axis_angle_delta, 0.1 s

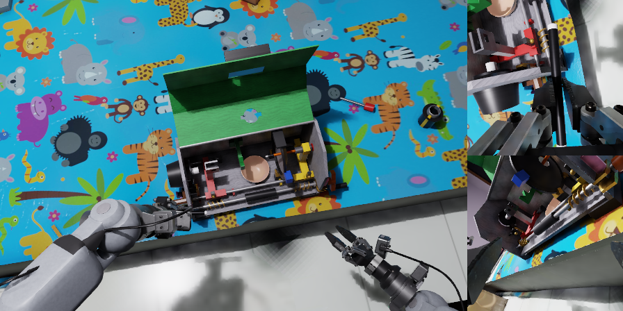R 349 -211 308, 79 61 -10, 28 -50 -82, 100. L 427 155 413, 26 -35 -90, -93 14 -33, 9. Camera 105 84 1605, 35 -6 -93, -17 -99 0

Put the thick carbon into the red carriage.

right position: 0.0 0.0 0.0; rotation: 0.98 -0.14 -0.15 0.1; gripper: 10.0
left position: -0.8 -5.1 3.5; rotation: -0.18 -0.94 0.31 5.3; gripper: 0.0
